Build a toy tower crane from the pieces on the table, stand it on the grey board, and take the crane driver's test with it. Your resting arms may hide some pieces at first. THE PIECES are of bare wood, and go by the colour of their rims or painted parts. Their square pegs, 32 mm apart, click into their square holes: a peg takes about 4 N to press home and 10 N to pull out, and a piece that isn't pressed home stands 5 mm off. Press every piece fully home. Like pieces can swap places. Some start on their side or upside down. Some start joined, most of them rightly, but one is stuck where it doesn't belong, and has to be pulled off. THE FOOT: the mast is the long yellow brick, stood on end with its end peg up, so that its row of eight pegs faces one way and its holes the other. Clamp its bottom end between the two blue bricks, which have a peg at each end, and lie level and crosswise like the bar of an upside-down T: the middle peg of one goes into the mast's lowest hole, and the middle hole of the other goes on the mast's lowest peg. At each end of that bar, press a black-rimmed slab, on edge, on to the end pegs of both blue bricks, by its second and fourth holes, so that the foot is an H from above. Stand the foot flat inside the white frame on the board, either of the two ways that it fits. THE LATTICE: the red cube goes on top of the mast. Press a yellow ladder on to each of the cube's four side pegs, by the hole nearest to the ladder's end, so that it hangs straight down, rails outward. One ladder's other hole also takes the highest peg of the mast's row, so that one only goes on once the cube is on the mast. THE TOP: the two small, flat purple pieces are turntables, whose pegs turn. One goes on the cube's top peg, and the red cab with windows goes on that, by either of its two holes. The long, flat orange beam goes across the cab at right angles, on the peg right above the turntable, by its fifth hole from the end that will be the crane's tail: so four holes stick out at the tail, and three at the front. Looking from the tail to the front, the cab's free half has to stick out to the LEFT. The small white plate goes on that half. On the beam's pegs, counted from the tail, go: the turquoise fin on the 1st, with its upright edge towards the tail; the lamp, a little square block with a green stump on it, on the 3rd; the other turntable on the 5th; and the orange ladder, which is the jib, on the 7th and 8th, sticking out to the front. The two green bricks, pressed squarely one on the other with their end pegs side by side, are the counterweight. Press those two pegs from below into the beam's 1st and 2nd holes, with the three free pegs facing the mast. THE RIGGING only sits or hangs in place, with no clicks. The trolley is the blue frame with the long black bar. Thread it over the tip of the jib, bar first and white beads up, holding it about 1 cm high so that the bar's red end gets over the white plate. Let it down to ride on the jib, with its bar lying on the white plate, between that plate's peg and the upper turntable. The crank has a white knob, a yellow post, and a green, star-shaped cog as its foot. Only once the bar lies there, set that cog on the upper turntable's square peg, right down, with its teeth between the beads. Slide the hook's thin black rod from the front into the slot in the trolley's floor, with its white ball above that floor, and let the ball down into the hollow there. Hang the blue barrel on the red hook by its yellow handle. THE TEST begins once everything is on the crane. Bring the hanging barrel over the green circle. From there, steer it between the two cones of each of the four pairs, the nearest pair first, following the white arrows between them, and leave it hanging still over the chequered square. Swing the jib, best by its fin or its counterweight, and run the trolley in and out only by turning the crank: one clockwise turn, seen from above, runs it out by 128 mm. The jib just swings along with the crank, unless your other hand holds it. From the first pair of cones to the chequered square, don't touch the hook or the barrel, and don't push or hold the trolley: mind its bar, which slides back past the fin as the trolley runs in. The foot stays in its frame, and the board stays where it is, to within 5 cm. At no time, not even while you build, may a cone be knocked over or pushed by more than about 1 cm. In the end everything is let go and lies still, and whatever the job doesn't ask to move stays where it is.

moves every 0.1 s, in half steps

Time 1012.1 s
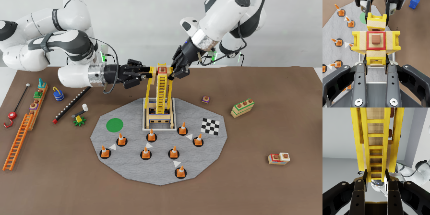C554 R496653400599484495505500600031e336675461 L512657402450587498496501600032e602581507

R502518488 L496500502
R502518488 L496500502
R502518488 L496500502
R504516490500496498490 L492500502
R504512492500494492490 L486500501
R504510494500490488490 L482500501
R506506494501490484490 L478500501
R506504496503488484490 L474500499
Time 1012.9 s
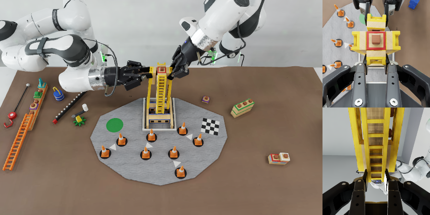C554 R496653401597478500500500600031e336675461 L511657402450587498497501600032e601581507

R506502496503490484490 L472500497
R512500494502494490490 L474500497
R516500495500498494490 L476500497
R520500495500498494490e515494481 L476500497
R524500497500498492490e519494477 L476500497
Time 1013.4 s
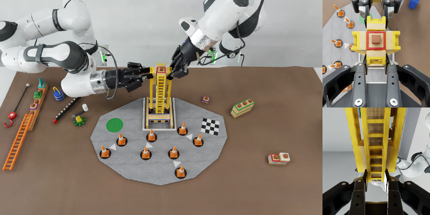C554 R496653400596472501498499600031e337675460 L511657402450587498497501600032e601581507

R530500497500494496490 L476500497
R532498497500490500490 L474500499
R530500499500490504490 L472500501
R528500501498490508490e513426472 L470502503
R524504503498496512490e509420478 L470502505
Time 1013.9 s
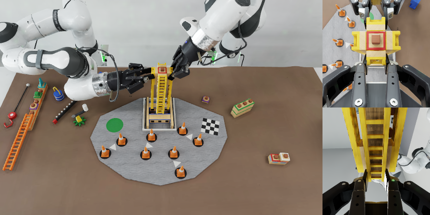C554 R498652399594467502497497600031e338675458 L511657401450587497497501600032e601581507

R524506505495500516490 L468504505
R524510507493500518490 L470506507
R524512509493500518490 L470508507
R526514509491498518490e505402482 L470510509
R526514509491496518490e505390480 L470510509
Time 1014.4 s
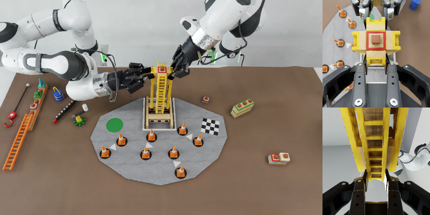C554 R497651399593463499499495600031e339675458 L511656401450587497497501600032e601581507

R526514509491494520490 L470512509
R526518509489492526490 L472512509
R526520511489492528490 L472514509
R526522511487492528490 L472516509
R526522511487492528490 L472516509
R526522511487492528490 L472516509
R526522511487492528490 L472516509
R526522511487492528490 L472516511
R520522511487492528490 L478516509
R514522513487492528490 L486516509
R506522512487492528490e492354498 L492516510
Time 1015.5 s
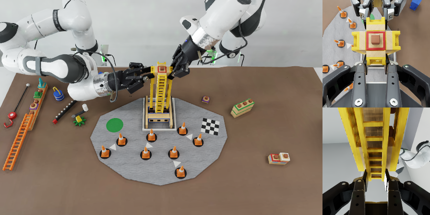C554 R497650399592460498499494600032e339675458 L511655401450587497497502600032e601581507

R500522512487492528490e488344504 L498516510
R494522512487492530490 L504518510
R490524512487492532490 L510518510
R490524512487492530490 L512518510
R490524512487494530490e487358516 L512518510
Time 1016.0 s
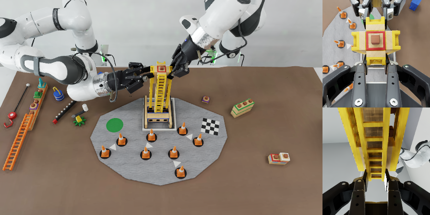C554 R497650399592460499498494600032e338670458 L511655401450586497497502600032e601581507

R492524512489494530490e487366514 L512518510
R492524512487494530490 L514520509
R492524510487494530490 L514520509
R492524510487494528490 L514518509
R494524510489496528490 L514518507
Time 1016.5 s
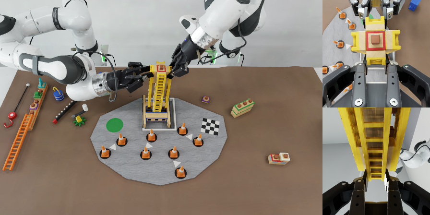C554 R496650399592461500497495600031e337667458 L510655402450586497497501600032e601581507

R494526508489496528490 L516518505
R498528504489498526490 L518518503
R500530504491500526490 L520520501
R502530502491500522490 L522520499
R504532500491502520490 L524520499
